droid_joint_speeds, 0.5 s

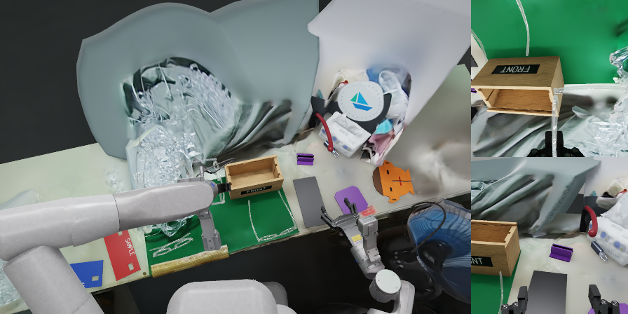R joints -38 9 31 -123 16 12 36, 363 -333 150, 94 25 -25, 26 -96 3, 70. L joints -123 26 121 -111 3 -4 -50, 426 16 214, 39 -22 -89, 3 97 -22, 4. Camera 73 -12 1133, 44 -2 -90, -6 -100 -1

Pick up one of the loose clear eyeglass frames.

[0.00, 0.00, 0.00, 0.00, 0.00, 0.00, 0.00, 0.00, 0.00, 0.01, 0.03, 0.03, 0.13, -0.12, 0.07, 1.00]
